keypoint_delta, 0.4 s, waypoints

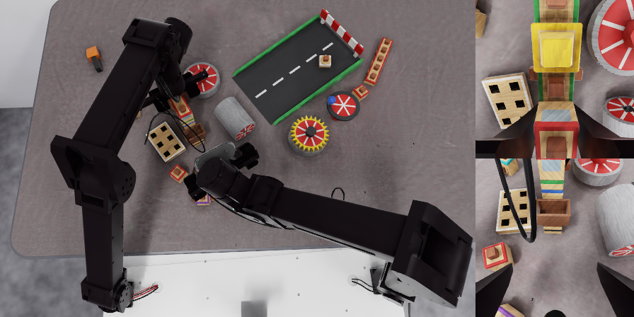R -56 691 208, -38 70 60, 85 1 52, 91. L -143 681 348, 1 100 -1, 87 0 49, 31. Camera 765, 0 95 30, 100 0 0

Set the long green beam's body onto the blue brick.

R500500500496500498504500502 L500506499474500488528500518
